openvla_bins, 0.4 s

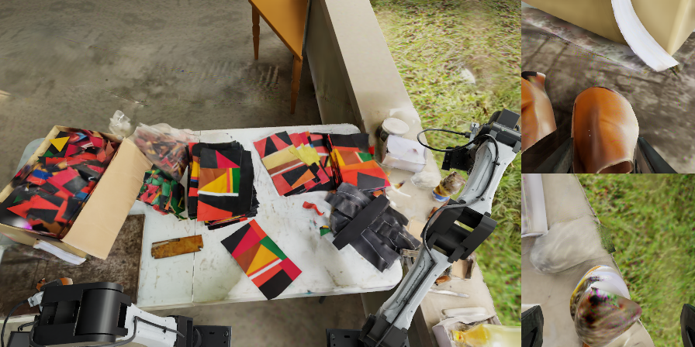R 587 -9 979, 20 28 94, 92 26 -28, 87. L -527 326 907, -39 -40 83, 91 -33 26, 38. Camera 970, 0 -56 -83

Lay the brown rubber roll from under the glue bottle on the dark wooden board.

127 128 127 128 128 129 227 128 128 128 128 129 129 85
